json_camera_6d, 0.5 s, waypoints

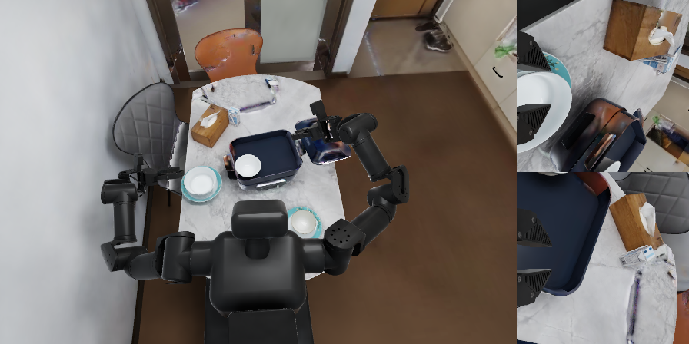R 170 -173 1306, -57 2 82, 72 -48 51, 27. L -375 -2 1339, 74 -16 66, 67 30 -68, 39. Camera 1293, 1 -49 -87
{"right": {"position": [0.170, -0.173, 1.306], "rotation": [-0.399, -0.879, -0.262, 0.716, -0.477, 0.510], "gripper": 0.027}, "left": {"position": [-0.375, -0.002, 1.339], "rotation": [0.091, -0.941, -0.327, 0.672, 0.300, -0.677], "gripper": 0.039}}

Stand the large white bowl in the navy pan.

{"right": {"position": [0.290, -0.218, 1.300], "rotation": [-0.331, -0.892, -0.308, 0.866, -0.417, 0.276], "gripper": 0.027}, "left": {"position": [-0.387, 0.004, 1.352], "rotation": [0.103, -0.953, -0.286, 0.643, 0.283, -0.711], "gripper": 0.032}}
